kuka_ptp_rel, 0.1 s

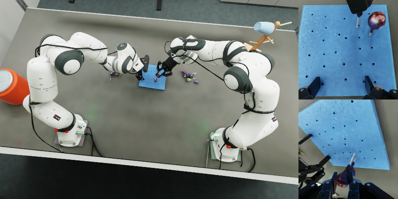R joints 31 31 6 -111 56 128 19, 396 -35 93, -39 58 -72, -47 -79 -38, 25. L joints -25 32 -20 -123 -26 166 76, 429 73 18, -1 -37 -93, -100 5 0, 85. Camera -200 -5 1206, 34 2 -94, 9 -100 2

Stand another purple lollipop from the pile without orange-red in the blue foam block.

R: PTP_REL {A1 0.01, A2 0.65, A3 0.07, A4 0.17, A5 0.22, A6 0.34, A7 -0.39}
R: GRIP(0.0)
